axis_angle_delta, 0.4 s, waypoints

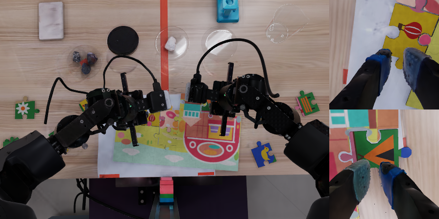R 268 -120 36, 5 22 -98, 99 -15 2, 7. L 250 52 47, 7 -33 -94, -99 -16 -1, 10. Camera 160 3 848, 11 0 -99, -2 -100 0

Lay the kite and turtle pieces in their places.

right position: -1.7 -5.4 1.3; rotation: -0.02 0.00 -1.00 21.7; gripper: 4.4
left position: 0.0 5.0 0.0; rotation: 0.04 0.04 1.00 35.5; gripper: 4.2
